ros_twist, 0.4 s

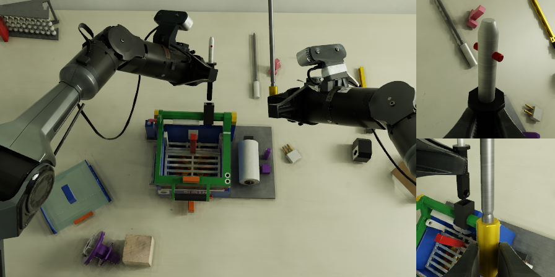R 367 -141 216, 44 57 -70, 40 -82 -41, 15. L 455 -19 161, 26 -70 -67, -50 -69 53, 14. Camera 3 2 849, 42 -3 -91, 0 -100 4

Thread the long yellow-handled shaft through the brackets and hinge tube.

right_twist: {linear: {x: -0.034, y: -0.052, z: -0.009}, angular: {x: -0.50, y: -0.24, z: 0.46}}
right_gripper: {position: 0.000}
left_twist: {linear: {x: 0.000, y: 0.000, z: 0.000}, angular: {x: 0.00, y: 0.00, z: 0.00}}
left_gripper: {position: 0.000}
